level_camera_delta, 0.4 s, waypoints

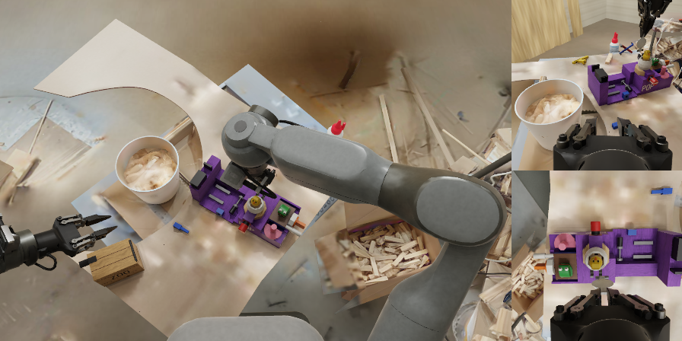R 13 925 423, 8 98 17, -86 -2 51, 12. L -336 927 316, 68 54 49, 59 0 -81, 32. Camera 1113, 1 90 44, 100 -1 0

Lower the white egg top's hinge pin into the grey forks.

R510510496500500502488 L500500500500500500499
